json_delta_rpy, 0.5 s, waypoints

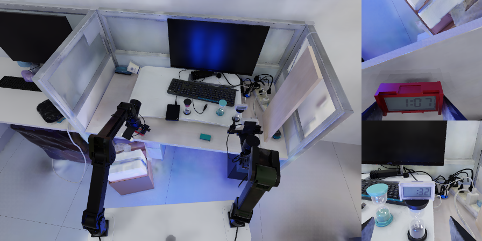R 442 -405 177, 99 -11 1, -11 -99 2, 81. L 499 163 32, 11 -6 -99, 51 86 0, 62. Camera -103 -49 989, 57 -3 -82, -6 -100 0

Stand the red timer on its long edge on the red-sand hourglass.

{"right": {"position": {"x": 0.0, "y": 0.1, "z": 0.1}, "rotation": {"roll": 0.0, "pitch": -0.1, "yaw": 0.0}, "grip": 0.93}, "left": {"position": {"x": -4.7, "y": -58.3, "z": 79.9}, "rotation": {"roll": 12.3, "pitch": -13.3, "yaw": -33.2}, "grip": 0.54}}
